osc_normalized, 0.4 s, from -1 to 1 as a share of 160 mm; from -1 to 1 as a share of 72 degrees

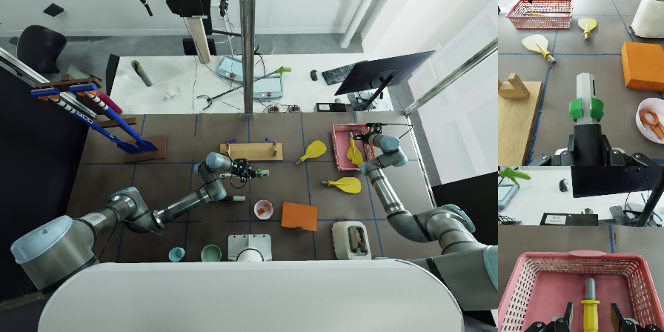R 737 -739 107, 56 1 -83, 1 -100 -1, 51. L 471 -19 164, -1 -61 -80, -100 0 1, 37. Camera 152 -4 1276, 32 0 -95, -2 -100 -1

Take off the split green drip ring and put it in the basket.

[-0.215, 0.571, 0.348, -0.034, 0.031, 0.169, -0.17, -0.002, 0.399, 0.291, -0.139, 0.002, -0.005, 1.00]
